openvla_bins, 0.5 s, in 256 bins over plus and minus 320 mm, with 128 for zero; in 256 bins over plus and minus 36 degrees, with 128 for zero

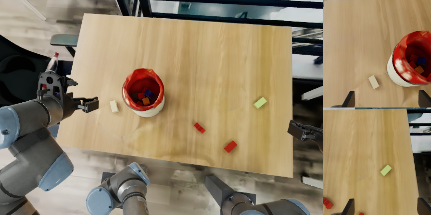R 437 50 584, 11 -29 95, 99 11 -8, 87. L -263 -35 662, 16 -25 96, 98 19 -11, 88. Camera 1027, -7 -19 -98

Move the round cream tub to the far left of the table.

128 128 128 128 128 128 255 180 128 159 87 118 217 255
